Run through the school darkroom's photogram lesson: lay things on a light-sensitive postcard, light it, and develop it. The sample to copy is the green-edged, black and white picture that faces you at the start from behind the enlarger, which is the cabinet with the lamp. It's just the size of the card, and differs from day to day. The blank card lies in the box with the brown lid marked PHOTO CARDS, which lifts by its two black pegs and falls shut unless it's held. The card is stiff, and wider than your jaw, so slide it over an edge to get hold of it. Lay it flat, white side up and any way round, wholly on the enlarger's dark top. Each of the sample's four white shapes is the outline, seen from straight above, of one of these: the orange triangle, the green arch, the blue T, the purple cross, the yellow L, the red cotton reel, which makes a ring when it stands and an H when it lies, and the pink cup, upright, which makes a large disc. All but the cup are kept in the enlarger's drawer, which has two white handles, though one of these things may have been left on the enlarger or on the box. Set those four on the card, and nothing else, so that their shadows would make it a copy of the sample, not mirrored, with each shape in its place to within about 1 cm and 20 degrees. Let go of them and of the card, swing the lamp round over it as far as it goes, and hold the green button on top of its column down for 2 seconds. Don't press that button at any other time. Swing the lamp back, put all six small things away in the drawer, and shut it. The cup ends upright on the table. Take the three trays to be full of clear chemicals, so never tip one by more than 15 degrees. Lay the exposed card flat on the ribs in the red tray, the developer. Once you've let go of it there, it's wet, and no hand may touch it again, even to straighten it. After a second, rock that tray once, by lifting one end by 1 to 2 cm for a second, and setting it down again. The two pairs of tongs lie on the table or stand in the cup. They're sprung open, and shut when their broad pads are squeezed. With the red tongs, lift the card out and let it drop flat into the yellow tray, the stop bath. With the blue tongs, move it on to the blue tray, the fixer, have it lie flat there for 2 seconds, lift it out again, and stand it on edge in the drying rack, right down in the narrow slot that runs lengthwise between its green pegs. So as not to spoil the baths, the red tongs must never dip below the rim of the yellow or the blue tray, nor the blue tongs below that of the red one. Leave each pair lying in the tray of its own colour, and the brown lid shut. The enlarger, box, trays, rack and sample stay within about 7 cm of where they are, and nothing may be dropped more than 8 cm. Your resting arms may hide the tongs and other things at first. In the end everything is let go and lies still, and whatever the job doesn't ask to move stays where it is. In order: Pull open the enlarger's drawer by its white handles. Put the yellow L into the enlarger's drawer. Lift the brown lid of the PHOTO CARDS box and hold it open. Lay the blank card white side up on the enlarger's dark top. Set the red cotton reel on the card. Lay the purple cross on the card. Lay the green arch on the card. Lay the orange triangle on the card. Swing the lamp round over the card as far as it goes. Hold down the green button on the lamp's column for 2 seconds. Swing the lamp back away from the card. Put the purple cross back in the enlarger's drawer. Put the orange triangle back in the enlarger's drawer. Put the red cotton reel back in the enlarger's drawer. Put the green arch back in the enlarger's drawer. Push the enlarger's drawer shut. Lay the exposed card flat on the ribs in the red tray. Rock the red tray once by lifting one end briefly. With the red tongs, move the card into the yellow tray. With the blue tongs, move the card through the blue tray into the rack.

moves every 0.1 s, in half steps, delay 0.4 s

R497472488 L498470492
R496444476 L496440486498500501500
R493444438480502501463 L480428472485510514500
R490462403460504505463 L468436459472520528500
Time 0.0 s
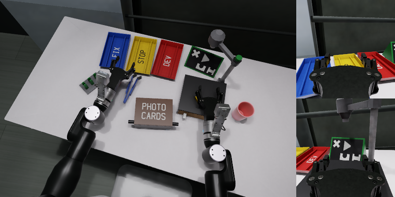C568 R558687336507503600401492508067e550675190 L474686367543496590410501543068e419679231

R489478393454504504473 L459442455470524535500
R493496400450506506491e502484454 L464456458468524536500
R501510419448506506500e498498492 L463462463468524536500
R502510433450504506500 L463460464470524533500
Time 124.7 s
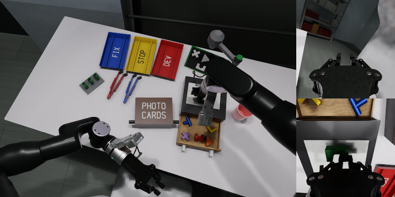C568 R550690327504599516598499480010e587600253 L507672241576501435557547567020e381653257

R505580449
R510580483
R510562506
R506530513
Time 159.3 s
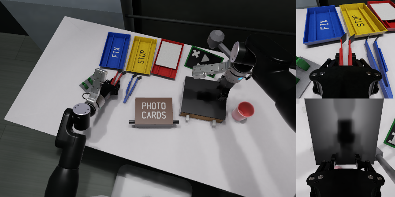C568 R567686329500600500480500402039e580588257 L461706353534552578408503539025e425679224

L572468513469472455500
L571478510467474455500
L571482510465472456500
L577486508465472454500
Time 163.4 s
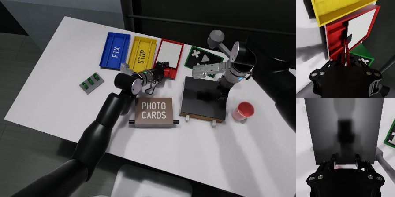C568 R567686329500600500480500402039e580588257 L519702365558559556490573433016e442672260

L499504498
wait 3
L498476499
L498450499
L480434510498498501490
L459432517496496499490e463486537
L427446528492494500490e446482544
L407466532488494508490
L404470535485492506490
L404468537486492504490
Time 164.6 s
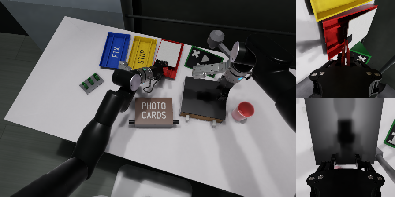C568 R567686329500600500480500402039e580588257 L516695364557563553490570429016e441671262

L421476530490492503490e455476533
L440480525492494502490e458478528
L468488513
L490490509
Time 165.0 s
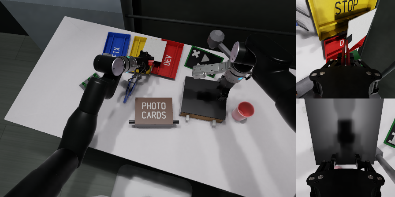C568 R567686329500600500480500402039e580588257 L499689368553570548490561421016e433667269

L501494502
L501496502
L501496502
L501494502
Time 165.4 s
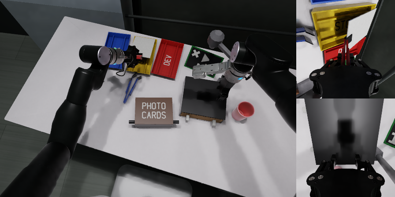C568 R567686329500600500480500402039e580588257 L489687372550574545492556418016e427664274

L501494502
L501496502
L501494502
L501494502
L501494502
L501494502
L501494502
L501496502
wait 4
L500512500
L498524499
L496536495499502498490
L496538495
L495524497
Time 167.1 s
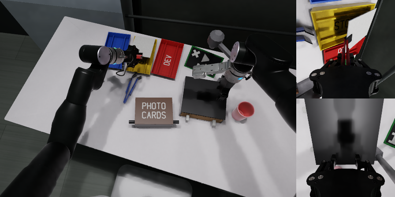C568 R567686329500600500480500402039e580588257 L489686372550573546492557418016e427664274

L497512497
L498504499500500500514
L498504499500500500508
L498502501500500500506
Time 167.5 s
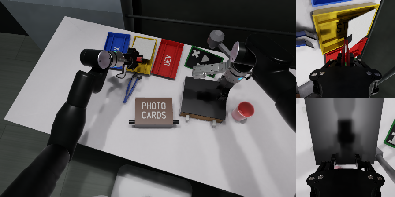C568 R567686329500600500480500402039e580588257 L489691372551572546492557418016e426665272

hold
hold
hold
L496500485
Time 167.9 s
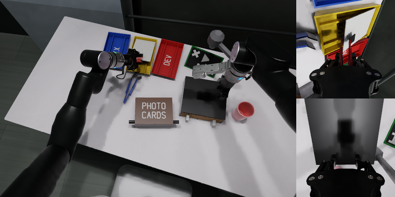C568 R567686329500600500480500402039e580588257 L489692372551572546492557419025e426666272

L492500469
L492500465e473512478
L493500469e472508483
L495502483
L500504492
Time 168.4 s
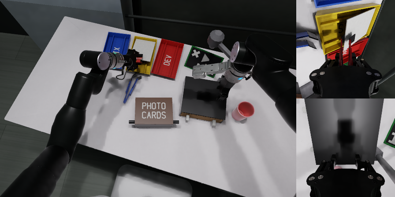C568 R567686329500600500480500402039e580588257 L488691370551572546492558419025e425666271

L501504496
hold
hold
hold
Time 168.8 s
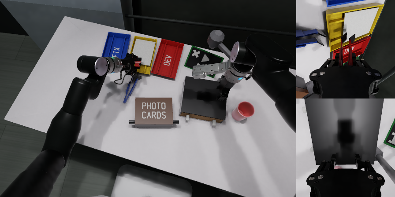C568 R567686329500600500480500402039e580588257 L487691366551572546492558419025e421668268

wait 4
L505482503504506507500
L510466508510510514500
L524474520525520524500
L535498523532528533500
L541516522531532539500
L540518524533532539500e495472535
L540516524533530539500e496472532
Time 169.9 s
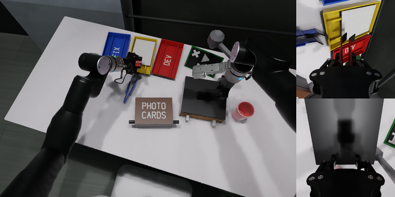C568 R567686329500600500480500402039e580588257 L489689366548574547483561422025e421666270

L536520525534530540500
L542516524533532539500
L544518523533532539500
L542516524533532539500
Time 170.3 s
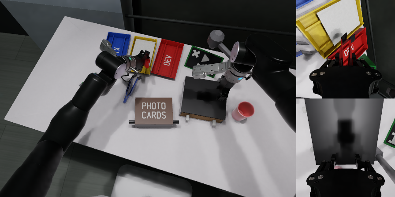C568 R567686329500600500480500402039e580588257 L496691371540573555451568445025e422662276

L541518522531532539500
L542518524532530541500
L542518524534530540500
L544516523533532539500
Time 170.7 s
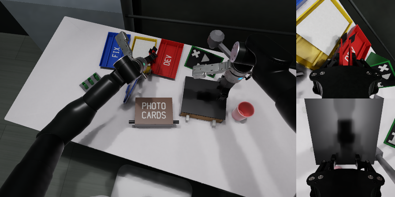C568 R567686329500600500480500402039e580588257 L504695376533569565424560475025e424658280

L540518524533530539500
L538518525533530539500
L539518522531530539500
L528526519523522531500
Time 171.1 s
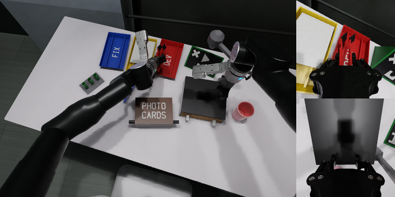C568 R567686329500600500480500402039e580588257 L512699381530561574408538506025e430654284

L523532515518516522500
L508542508509508512500
L501546504
L497530503
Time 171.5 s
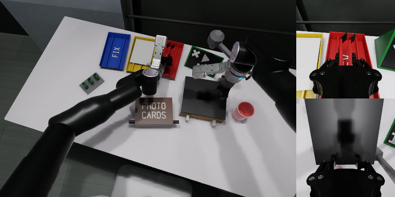C568 R567686329500600500480500402039e580588257 L520703385531551580406508532025e437650286

L498514499
L498504499500500500509
L499504498500500500509
L499504498498500501506
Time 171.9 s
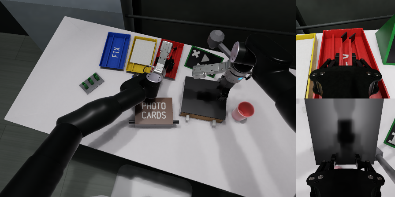C568 R567686329500600500480500402039e580588257 L522710387532548581407500537025e442650286

hold
hold
hold
hold
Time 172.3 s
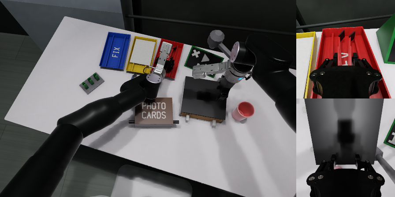C568 R567686329500600500480500402039e580588257 L522711387532548581407500537033e443650286

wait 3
L498470501
L496440501
L478410504502500499517
L461402500501500498517
L428416478501498498511
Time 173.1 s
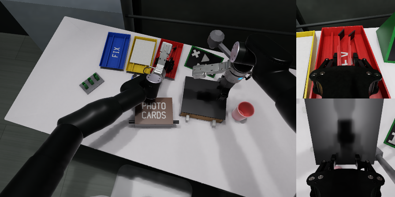C568 R567686329500600500480500402039e580588257 L521711386532550581407500537033e442650286

L409432455
L401472428
L402498415e382524447
L410528405e395526435
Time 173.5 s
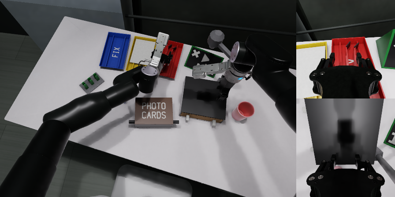C568 R567686329500600500480500402039e580588257 L515695386531550581407500536048e430648288

L413542402498498501500
L423558401
L432562404
L447558421
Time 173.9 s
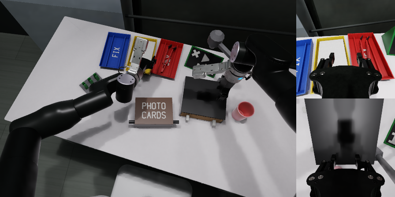C568 R567686329500600500480500402039e580588257 L495690372531549582406500535049e406650282

L461544440
L483522469
L496510486
L503500495
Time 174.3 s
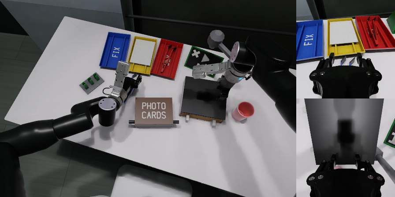C568 R567686329500600500480500402039e580588257 L480699355530549582406500534049e390651271

L503500495
hold
hold
hold
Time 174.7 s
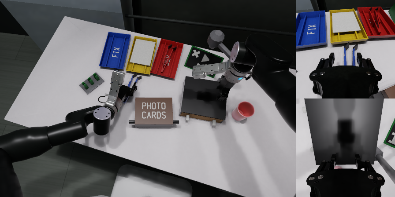C568 R567686329500600500480500402039e580588257 L476703350530550581406500534049e386650267

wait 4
L500524500
L500546500
L501554496
L505542495
L505522496
L504510499
L501502502500500500474
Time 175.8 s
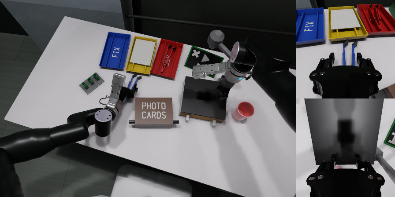C568 R567686329500600500480500402039e580588257 L477708349530549582406500535049e387652266

L501500502500500500474
L501500502500500500482
hold
hold
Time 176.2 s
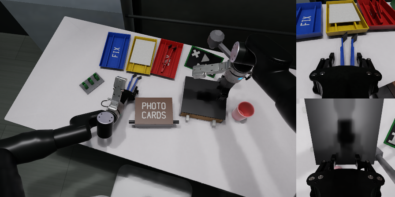C568 R567686329500600500480500402039e580588257 L477712349530550581406500534045e389653266

hold
hold
hold
hold
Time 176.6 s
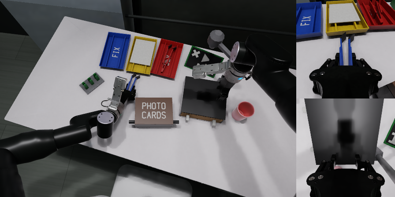C568 R567686329500600500480500402039e581588256 L477712349530550581406500534025e389653266

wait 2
R489472482501500502500 L494472502
R476446465500500506500 L488444503
R436446447499502527500 L495422512495494489500
R401460434498504546500 L504420514488488478500
R388476425498506552500 L509444518478482467500
R388480425496506555500 L510470522470478458500
R386484424494506555500 L511484524469474455500
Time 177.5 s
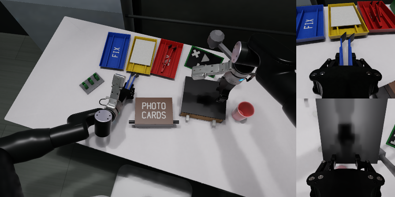C568 R562680324495600499479498402039e584585253 L476707349529552580406501534025e387651267

R386486425496506555500 L509486525469474455500e515520494
R386486424496504555500 L508492523467474455500
R385486420494504554500e537564455 L506492523465474456500
R385486420494506554500e532570458 L508492523467474455500
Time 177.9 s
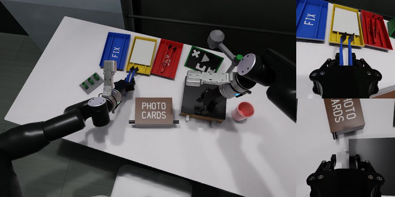C568 R539674310458591498478488403039e594586242 L478699352533559574406530518025e387650267

R383486420494506555500 L509492525467474455500
R385488420494504555500 L508494523465474456500
R385488420493504556500 L506492523467474455500
R384488418492504554500 L506494523467472455500
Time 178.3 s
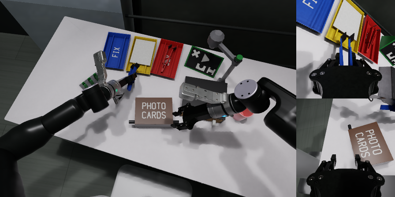C568 R515670296427569498481478404039e602596233 L481697355540564565420560490025e390654267

R384488416492504554500 L506498521465472456500e545542482
R384486416492504554500e475602509 L508496521467476457500e554548479
R386490417491504552500e462616513 L509498516467478457500
R410490436491502542500 L502500514476482471500
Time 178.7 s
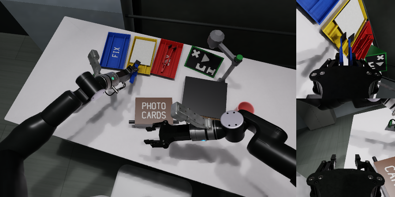C568 R492666281406535501488470405039e604609229 L483696359551565557448576461025e394657266

R435494452492500531500 L499500511485488483500e542526486
R469500479497500513500 L501498504493494491500e534522487
R487504491 L502500499496498495500
hold
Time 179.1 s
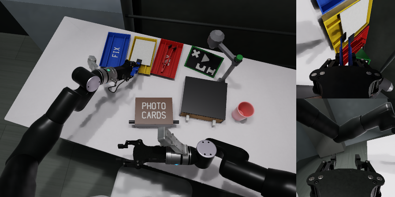C568 R470663267400499504497465406039e600626231 L485695363561561551478575437025e402664263

hold
hold
hold
hold
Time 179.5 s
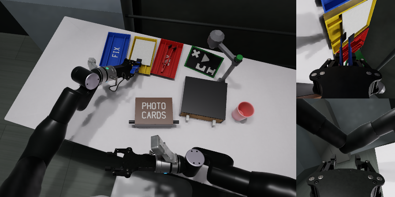C568 R464662262401490503501463407039e596633233 L486695364562560551485573433025e406667262

hold
L501514502502500499500
L501528502
L499538498e532522479
L503536497e541526476
L504522501
L502514506
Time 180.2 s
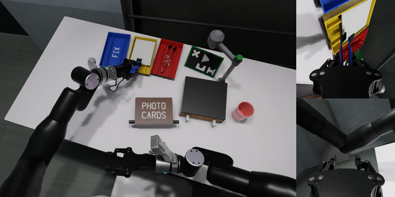C568 R464662262401490503501463407039e596633233 L485696364563559551485573434025e407668262

L502506514e529508500
L505500519e538508504
L508496523
L505496526
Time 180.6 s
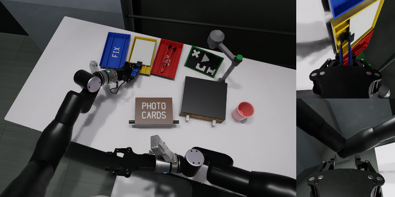C568 R464662263401490503501463407039e596633233 L486701364563559551485573433025e413670260

L504498515
L504498505e512502499
L504500499502500499476e511504495
L502500499501498498476
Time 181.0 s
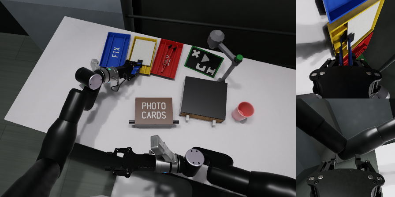C568 R464662263401490503501463407039e596633233 L486702368563559551485573433025e417671261

L500502500500500500485
L499502498500500500485
L500502500500500500485
hold
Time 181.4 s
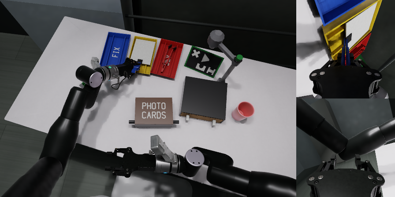C568 R464662263401490503501463407039e596633233 L487701369563559551486574434016e419671262

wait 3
L499476498
L499450498
L475442509
L449450518502498499490e498496507
L418480525501494502490e492496502
L408494527502494499490
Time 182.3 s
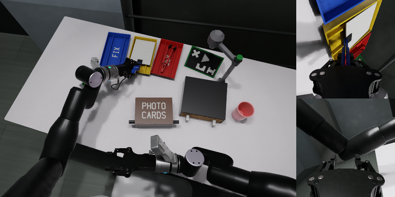C568 R464662263401490503501463407039e596633233 L486700368562559551485573433016e419671262

L400508528500494500490
L397512526500494500490
L418508520e491494505
L438504517500496500490e502498506
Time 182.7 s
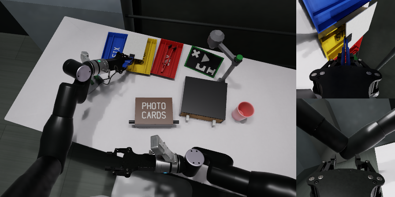C568 R464662263401490503501463407039e596633233 L475693372562559552486573433016e417670263

L474498509
L491496505
L501496502
L501496502
